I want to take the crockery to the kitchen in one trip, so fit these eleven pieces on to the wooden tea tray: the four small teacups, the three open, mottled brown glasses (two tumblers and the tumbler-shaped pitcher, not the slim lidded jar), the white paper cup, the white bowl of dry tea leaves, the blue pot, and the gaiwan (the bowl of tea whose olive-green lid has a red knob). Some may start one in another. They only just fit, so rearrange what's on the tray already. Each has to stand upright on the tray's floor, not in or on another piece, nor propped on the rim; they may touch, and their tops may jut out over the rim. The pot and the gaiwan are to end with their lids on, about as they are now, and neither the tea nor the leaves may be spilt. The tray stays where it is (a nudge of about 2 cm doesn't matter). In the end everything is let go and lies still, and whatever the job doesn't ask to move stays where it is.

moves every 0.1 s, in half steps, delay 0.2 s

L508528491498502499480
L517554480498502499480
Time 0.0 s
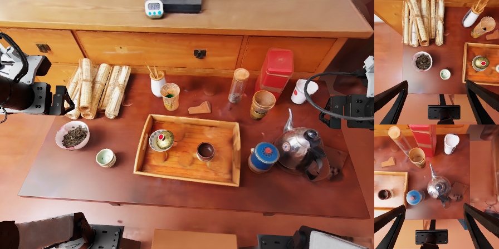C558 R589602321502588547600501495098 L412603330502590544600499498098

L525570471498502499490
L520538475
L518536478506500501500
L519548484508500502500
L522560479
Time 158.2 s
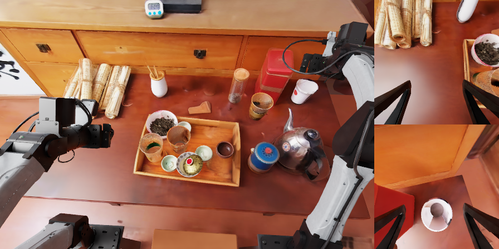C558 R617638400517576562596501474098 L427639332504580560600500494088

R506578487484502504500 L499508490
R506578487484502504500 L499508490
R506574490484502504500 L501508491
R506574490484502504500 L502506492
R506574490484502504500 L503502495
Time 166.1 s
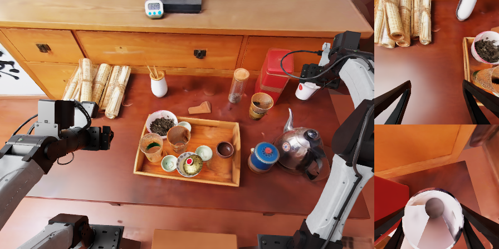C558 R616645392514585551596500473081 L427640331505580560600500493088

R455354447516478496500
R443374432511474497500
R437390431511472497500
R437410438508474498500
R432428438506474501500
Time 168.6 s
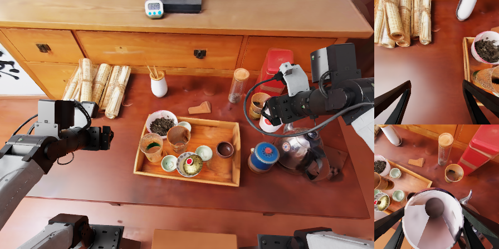C558 R555617337477583551592501540081 L427640331505580560600500493088

R430498446508482502500
R431504444507482504500
R439508446505484503500
R442516449505484503500
R441524450505486503500
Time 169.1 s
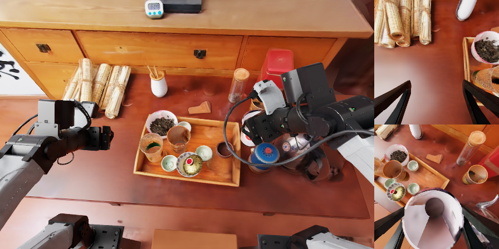C558 R541621327469583547584501554081 L427640331505580560600500493088

R447524452505488503500
R453532455505488503500
R456538457507490504500
R460540457505490503500
R469538467502492504500
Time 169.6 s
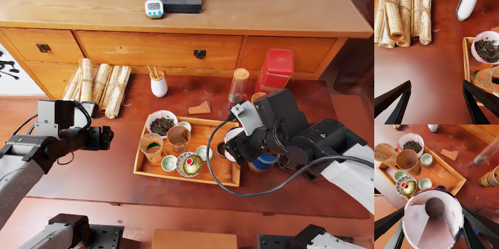C558 R529630318465582544578500562081 L427640331505580560600500493088

R477532477504496505500
R481526481504496505500
R484516483504496505500
R486508492506498506500
R488506497507498504500
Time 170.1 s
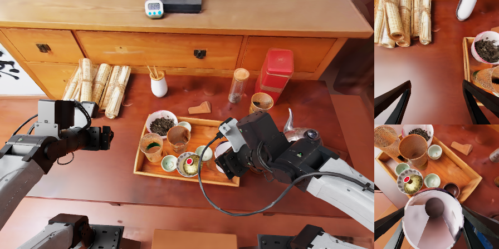C558 R525640314463583542576500565081 L427640331505580560600500493088

R489506498
R489508498
R489510498
R488512497
R488510497
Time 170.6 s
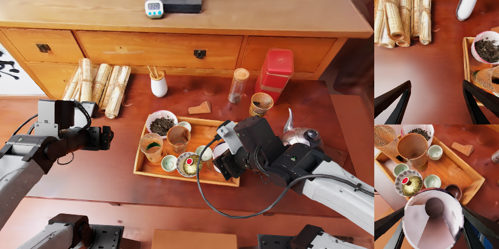C558 R524643316462581544576500565081 L427640331505580560600500493088

R489504495
R491500495
R492496493
R492494493
R492494493
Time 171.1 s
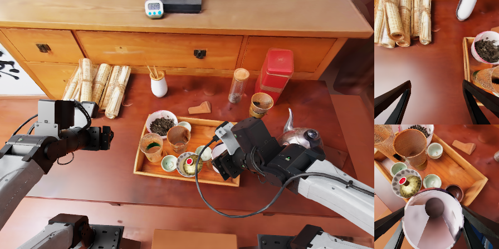C558 R523646316463582544576500565081 L427640331505580560600500493088

R492494493
R492494493
R492494493
R492494493
R492494493
R493492496
R495492497
R497490498
R498492499
R498492499
R498492499
R498492499
R500492500
R500492500
R500492500
R500492500
R500492500
R500494500
hold
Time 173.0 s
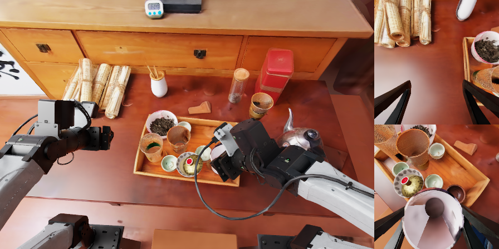C558 R523645315462581544575500566081 L427640331505580560600500493088

hold
hold
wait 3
R497512501
R496526502
R498536499
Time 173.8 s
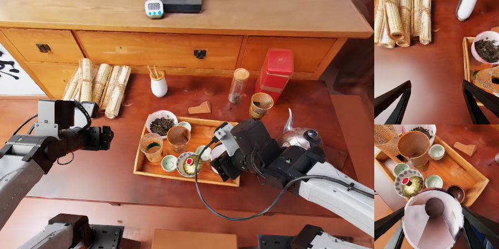C558 R522645316461580545575500566081 L427640331505580560600500493088

R500540496
R502532497495500497500
R501530498495500497500
R500528500
R501532498495500497500
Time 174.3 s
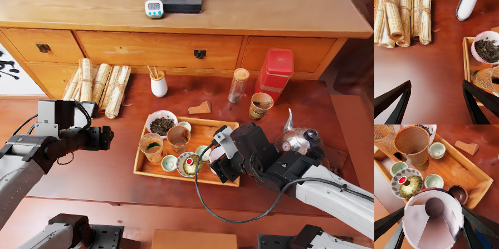C558 R522649316460579546575500566081 L427640331505580560600500493088

R501528498495500497500
R501528498
R500528500
R500528500
R501524498
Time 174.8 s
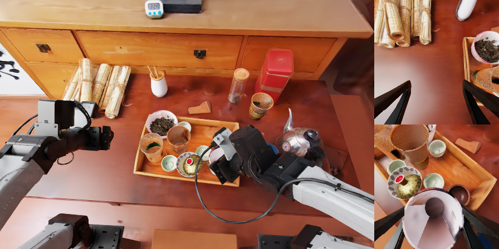C558 R522652316460579546575500566081 L427640331505580560600500493088

R501518498
R501514498
R500514500
R500514500
R500514500
R501514498
R501514498
R501510498
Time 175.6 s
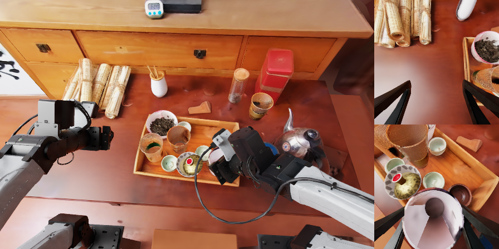C558 R522654316460580545575500566081 L427640331505580560600500493088

R500508500
R500508500
R500508500
R500508500
R500508500
R500506500
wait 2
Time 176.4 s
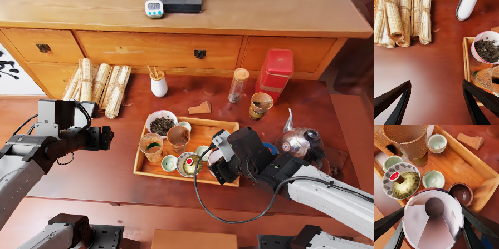C558 R522655316461581545575500566081 L427640331505580560600500493088

hold
R500500500500500500514
R500500500500500500510
hold
hold
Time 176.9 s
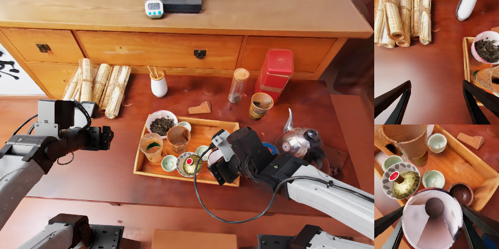C558 R522655316461581544575500566092 L427640331505580560600500493088

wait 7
R492452509504500505506
R484406518509500508506
R486376519513502510500
R485360521515502514500
R511390513511512509500
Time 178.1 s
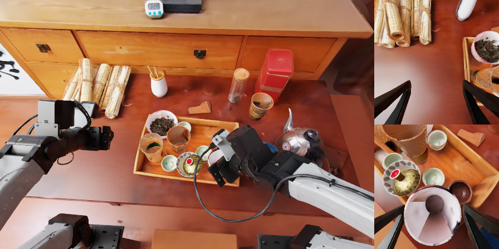C558 R522649316462582544575500566096 L427640331505580560600500493088

R528416512508522507500
R542434512506532506500
R550436518508538507500
R555440522510542506500
R555444522509542505500
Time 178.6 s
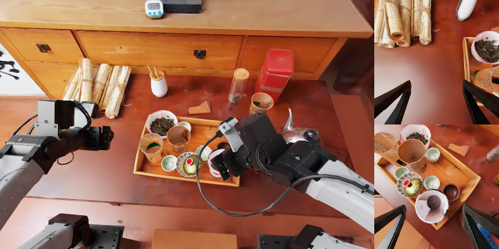C558 R527638315466581547582501557096 L427640331505580560600500493088

R557450521509542505500
R557452521509542505500
R560458518509544505500
R560462518510544503500
R561466516508544502500
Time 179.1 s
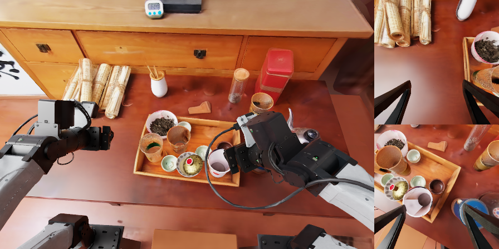C558 R537635317479582553593501536096 L427640331505580560600500493088

R563472515508542502500
R562474514508542502500
R563478512506542501500
R563488508504542500500
R565492509505542499500
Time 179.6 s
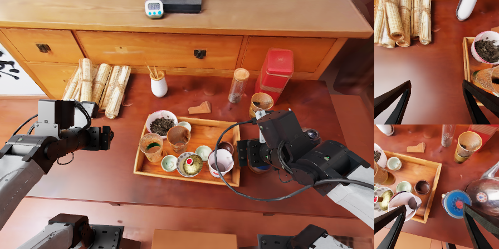C558 R548635319493582557599501512096 L427640331505580560600500493088

R565502505505542499500
R566512500502542497500
R557524499501536498500
R544526501502528497500
R534526502502520497500
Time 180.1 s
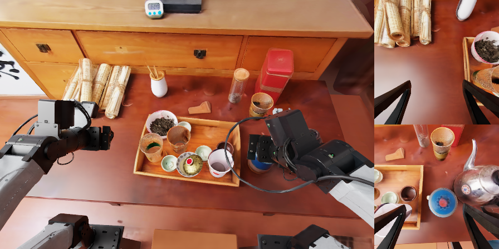C558 R558637320506582557599501488096 L427640331505580560600500493088

R522520506504514498500
R515516509504510498500
R513514510502506497500
R514514508502506497500
R512514507
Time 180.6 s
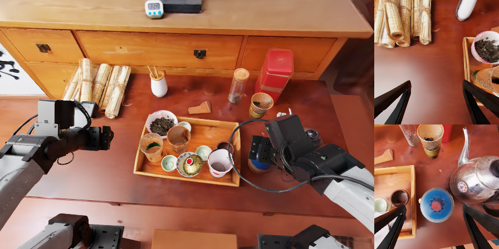C558 R560642321510582557598502481096 L427640331505580560600500493088

R510514506
R510512506
R511506505
R512502503
R512498503
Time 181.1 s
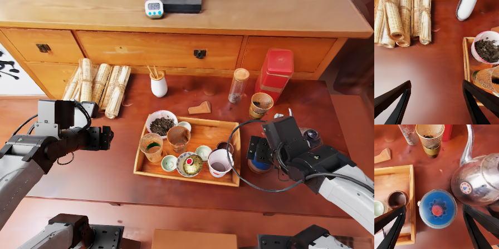C558 R560645322510581557598502481096 L427640331505580560600500493088

R512498503
R512498503
R512498503
R512498503
R511498502
R506498501
R504498500
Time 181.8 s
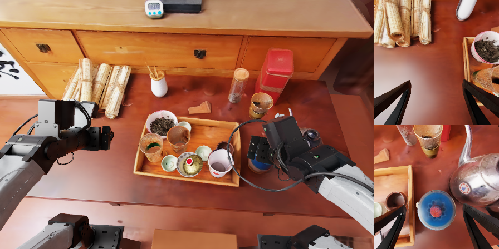C558 R561645322511581557598501479096 L427640331505580560600500493088

R504500500
R504500500
R504498500
R504498500
R504498500
R504498500
R504498500
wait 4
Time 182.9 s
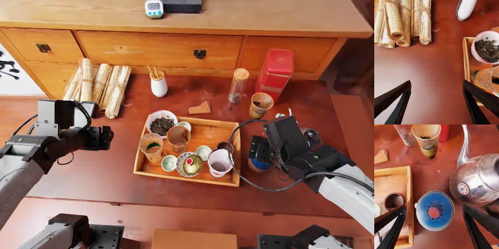C558 R561645323512581557598501478096 L427640331505580560600500493088

hold
R500512500
R503526499498500499500
R504534498
R501534498
R498534499
R498534499
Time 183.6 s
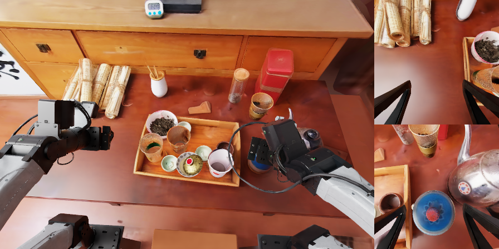C558 R562650323513581558597501478096 L427640331505580560600500493088

R499524497
R499522497
R497520501
R498522499
R498518499
